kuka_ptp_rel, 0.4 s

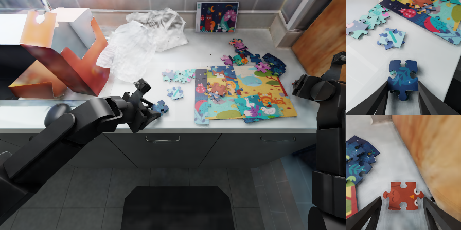R joints -6 21 -14 -99 -17 -9 59, 564 -436 20, 73 -26 -63, -34 -94 0, 62. L joints 13 -37 -38 113 40 -12 -46, 473 84 15, 44 -65 -62, -82 -57 0, 41. Torso joints 80. Base. Camera 219 25 430, 50 0 -87, -1 -100 0

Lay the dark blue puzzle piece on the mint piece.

R: PTP_REL {A1 0.29, A2 -0.39, A3 -0.03, A4 0.78, A5 -0.20, A6 0.20, A7 -0.79}
R: GRIP(62.8)
L: GRIP(35.7)
SET_base({forward 0.0, left 0.0, turn_left -0.05})
